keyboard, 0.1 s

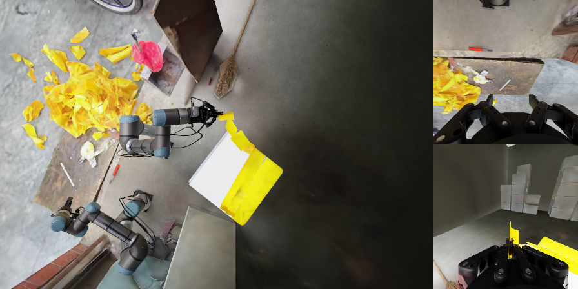R 19 1053 199, 92 37 13, 14 0 -99, 4. L -1033 1497 -359, -43 89 14, -33 -1 -94, 88. Camera 2109, 0 100 4, 100 0 0

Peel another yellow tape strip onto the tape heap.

R> a18 r1 w14 q2 x4
